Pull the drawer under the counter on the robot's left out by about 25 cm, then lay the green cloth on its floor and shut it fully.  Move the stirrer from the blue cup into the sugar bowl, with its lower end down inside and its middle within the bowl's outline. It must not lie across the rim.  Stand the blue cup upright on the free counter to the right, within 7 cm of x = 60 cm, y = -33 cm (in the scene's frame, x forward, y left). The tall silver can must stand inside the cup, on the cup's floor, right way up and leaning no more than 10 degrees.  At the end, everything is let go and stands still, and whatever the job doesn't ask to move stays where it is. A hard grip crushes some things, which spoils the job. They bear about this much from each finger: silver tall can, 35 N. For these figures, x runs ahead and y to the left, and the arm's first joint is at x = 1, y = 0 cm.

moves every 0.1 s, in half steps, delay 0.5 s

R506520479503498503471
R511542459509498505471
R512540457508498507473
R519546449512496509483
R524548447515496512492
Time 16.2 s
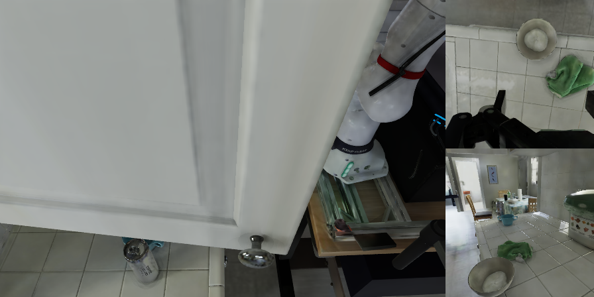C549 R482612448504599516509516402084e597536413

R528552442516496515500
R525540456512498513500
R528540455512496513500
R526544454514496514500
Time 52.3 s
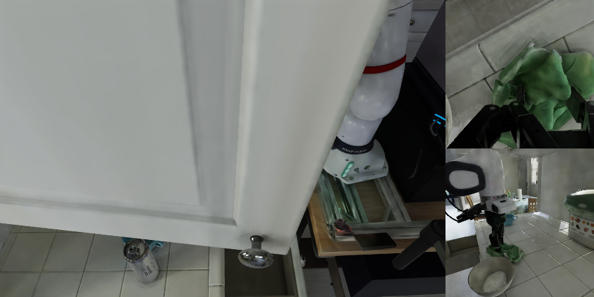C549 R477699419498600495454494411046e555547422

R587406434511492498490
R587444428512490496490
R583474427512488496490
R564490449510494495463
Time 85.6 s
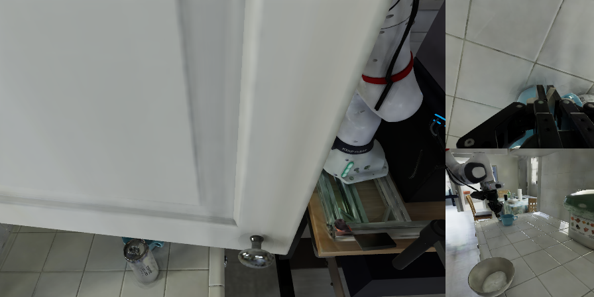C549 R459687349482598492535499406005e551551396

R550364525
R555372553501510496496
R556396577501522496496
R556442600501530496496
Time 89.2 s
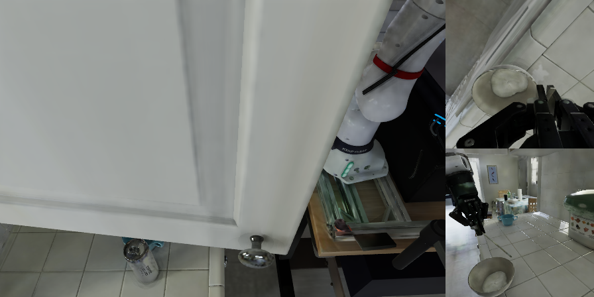C549 R494672434483596522419500441005e593536410

R529494524502510501496
R529494524502510501496
R526494521503506499496
R523492517
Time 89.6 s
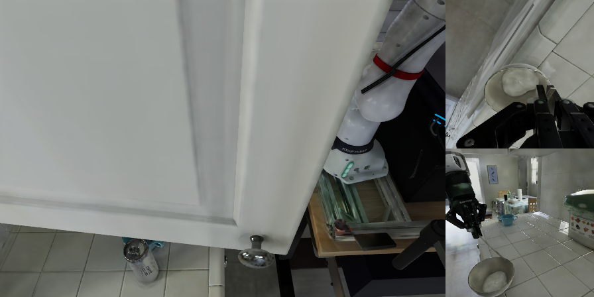C549 R497672437484596523416499445005e595536410

R521492512
R520492510
R520494510
R520494510
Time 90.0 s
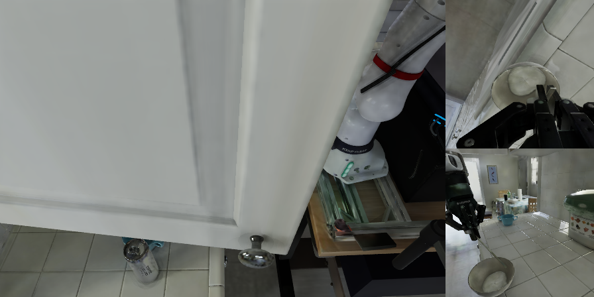C549 R498672439485596524414499448005e595536410

R518494509
R515494506
R509496504
R506498502
hold
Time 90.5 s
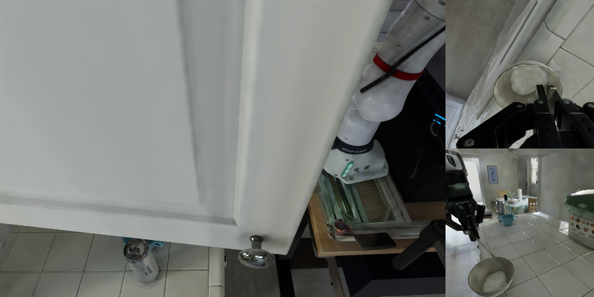C549 R499672440485596524414499449005e596536409

hold
hold
hold
hold
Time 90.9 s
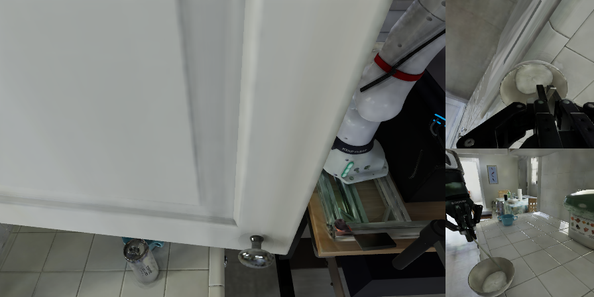C549 R501671440485596525413500450005e598536408

R496524499
R497548497
R497568497
R493580491
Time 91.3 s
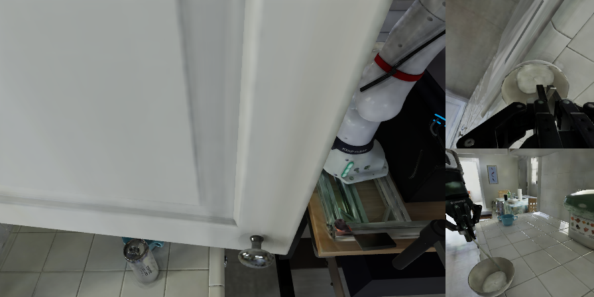C549 R501671441485596525414500449005e598536408

R490576488494504504496
R486566486494504504496
R482554487493504506496
R477546487493504506496
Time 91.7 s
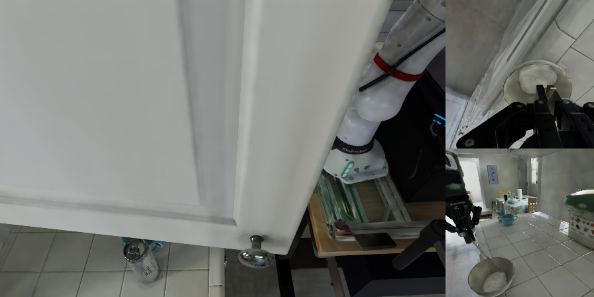C549 R502673442486595527414502448005e597536408

R476540489492504505496
R477536487492504505496
R477530487492502503496
R478526485492502503496
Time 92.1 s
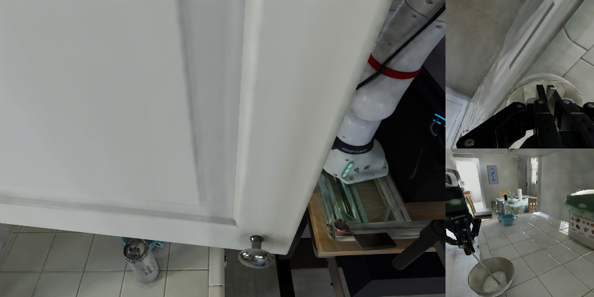C549 R504683442487595528415504448005e587536411

R480520486492502505496
R480516486493504506496
R482514487493504506531
R482514487492502505531
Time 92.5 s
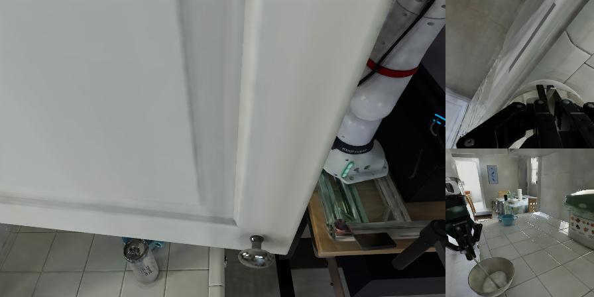C549 R504687442487595528414503449005e582537414

R483512487492502503529
R487512489494502504520
R495480485495502502511
R503446480
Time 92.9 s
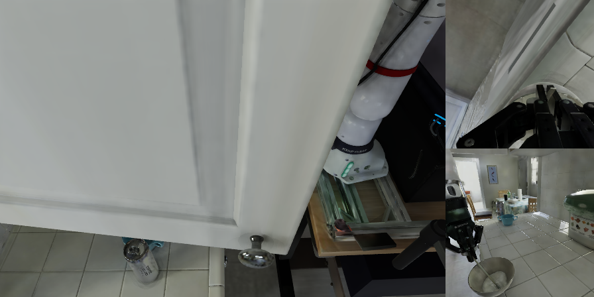C549 R503688442487595528414503449006e579537415

R504402472497496501510
R512366462500488500510
R509388443500482500510
R502422426496480500500
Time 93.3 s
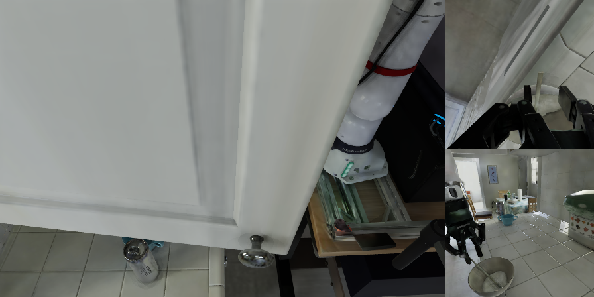C549 R501689441486596526414501449034e579538415

R496462415492478499500
R506488438493484495500
R497498439494486493500
R485500437493484495500
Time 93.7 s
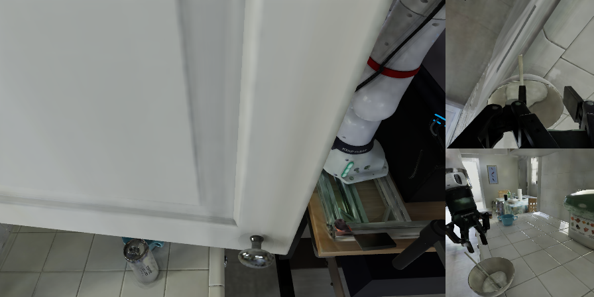C549 R497679437484596523414498449044e586536411

R471500423491482495500
R475502435491486495500
R469502430491486495500
R464504426491484495500
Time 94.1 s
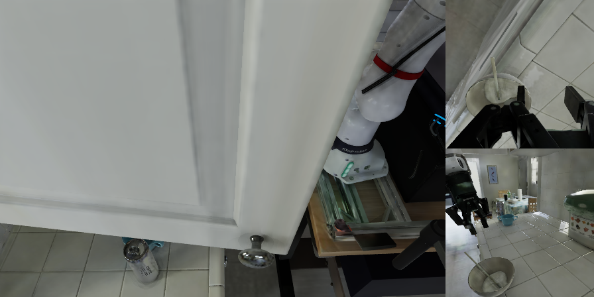C549 R493672427480596519419495441045e594536408

R456504417491482495500
R468504432493484495500
R466506432493484495500
R463506428491482495500
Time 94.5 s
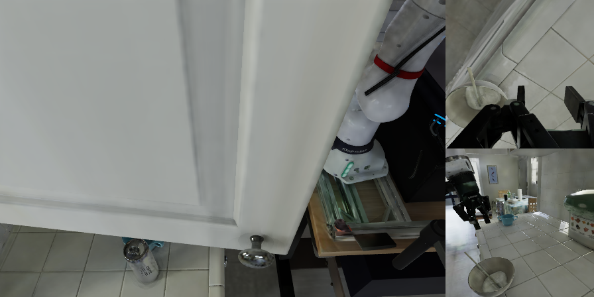C549 R489671418478596515423493436045e592536408

R456504417491480496500
R466502432493484497500
R465504429491482496500
R462506426491480496500
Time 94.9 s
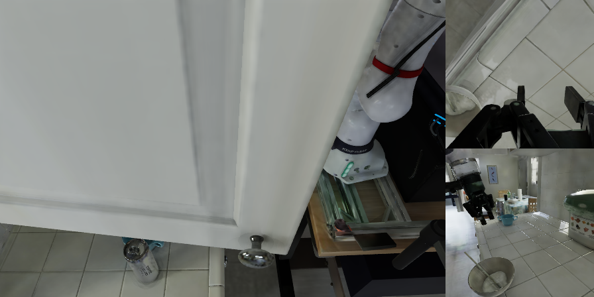C549 R482672407477597511428491431045e586536408

R455506417488478498500
R464506431490482498500
R463510428490482498500
R460510425492482499500
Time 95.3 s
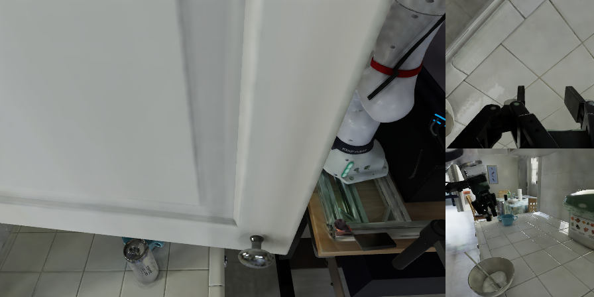C549 R476672398477597507433489426045e580537407

R455512417492482499500
R464508431493486497500
R463512428493486497500
R460512425493484497500
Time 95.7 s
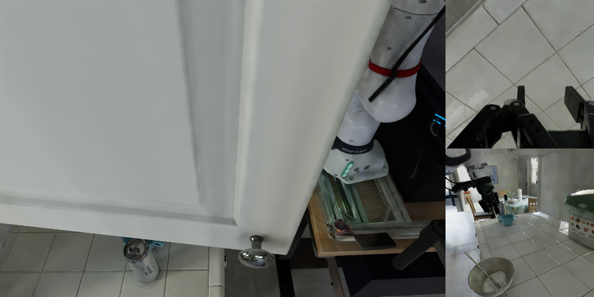C549 R469673388477597500440486421045e573539406

R455514417493482497500
R466510432493486497500
R467512434493486497500
R471512440494486498500
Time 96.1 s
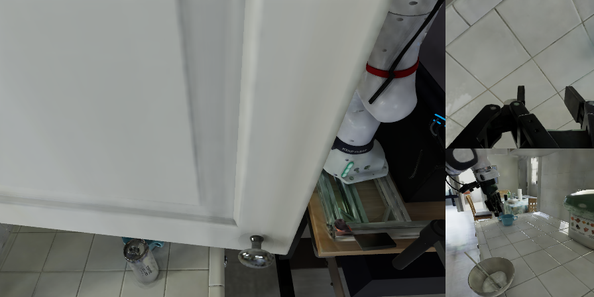C549 R463674378476597496445483418045e566541405

R473510441494486498500
R476508444494488498500
R480506450494490498500
R488504463496492499500
